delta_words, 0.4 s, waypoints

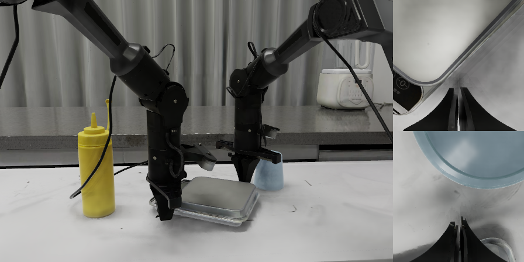R 111 259 663, -1 100 2, 74 2 -67, 0. L -60 269 528, -3 99 13, 30 13 -94, 0. Camera 291, 0 21 98, 100 0 0

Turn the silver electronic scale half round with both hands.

R right 6 down 10 near 1 tipnear 1 tipright 1 L right 5 up 1 away 4 tipaway 1 ccw 1 tipright 2
